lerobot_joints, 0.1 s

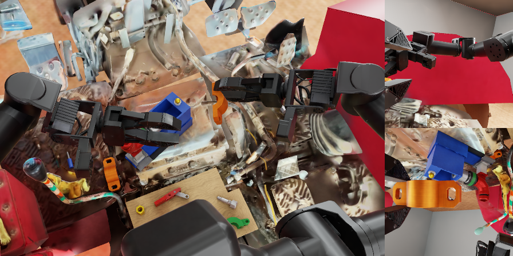R joints 24 -79 -26 -106 22 -44 12, 455 -259 338, 57 73 -36, 12 36 92, 38. L joints 75 156 65 -68 -7 -75 20, 351 -97 412, -42 -90 -10, -10 16 -98, 48. Camera 7 4 1167, 41 -16 -90, -38 -93 0
{"right_j1.pos": 24.4, "right_j2.pos": -79.5, "right_j3.pos": -25.7, "right_j4.pos": -105.7, "right_j5.pos": 21.6, "right_j6.pos": -43.8, "right_j7.pos": 12.1, "right_grip.pos": 37, "left_j1.pos": 75.3, "left_j2.pos": 155.7, "left_j3.pos": 64.7, "left_j4.pos": -67.6, "left_j5.pos": -6.7, "left_j6.pos": -75.0, "left_j7.pos": 20.1, "left_grip.pos": 46}

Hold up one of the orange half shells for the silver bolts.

{"right_j1.pos": 26.1, "right_j2.pos": -71.7, "right_j3.pos": -29.1, "right_j4.pos": -113.3, "right_j5.pos": 18.1, "right_j6.pos": -40.0, "right_j7.pos": 16.5, "right_grip.pos": 0, "left_j1.pos": 77.4, "left_j2.pos": 156.0, "left_j3.pos": 65.7, "left_j4.pos": -68.5, "left_j5.pos": -8.2, "left_j6.pos": -74.9, "left_j7.pos": 23.4, "left_grip.pos": 46}
